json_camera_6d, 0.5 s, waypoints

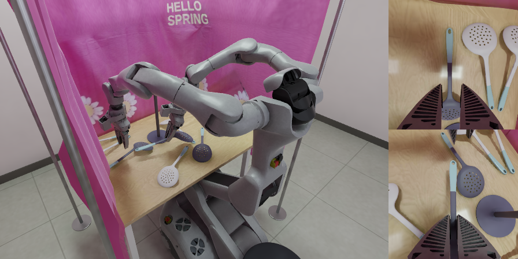R -149 51 1349, -36 80 48, -37 -59 71, 14. L -377 77 1284, -5 78 63, -73 -46 51, 42. Camera 897, 0 -83 -57
{"right": {"position": [-0.149, 0.051, 1.349], "rotation": [-0.854, -0.079, -0.514, -0.374, -0.591, 0.714], "gripper": 0.014}, "left": {"position": [-0.377, 0.077, 1.284], "rotation": [-0.685, 0.429, -0.588, -0.726, -0.458, 0.512], "gripper": 0.042}}

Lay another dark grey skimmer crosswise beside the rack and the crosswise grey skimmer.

{"right": {"position": [-0.195, 0.080, 1.340], "rotation": [-0.784, 0.002, -0.620, -0.513, -0.563, 0.648], "gripper": 0.000}, "left": {"position": [-0.377, 0.076, 1.284], "rotation": [-0.684, 0.430, -0.589, -0.728, -0.457, 0.512], "gripper": 0.044}}
